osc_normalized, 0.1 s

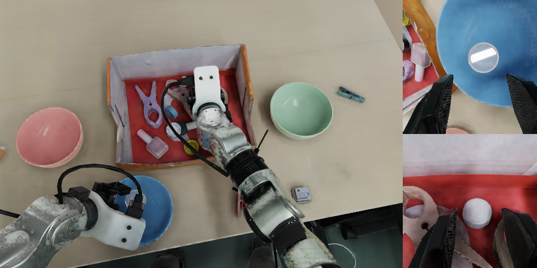R 478 -44 37, 86 0 -52, 0 -100 0, 40. L 226 128 88, 29 -35 -89, -78 44 -44, 48. Camera 90 3 665, 41 -4 -91, -11 -99 0

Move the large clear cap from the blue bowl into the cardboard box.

[-0.002, 0.000, 0.002, 0.000, 0.000, 0.000, 0.01, 0.000, 0.000, 0.000, 0.000, 0.000, 0.000, -0.17]
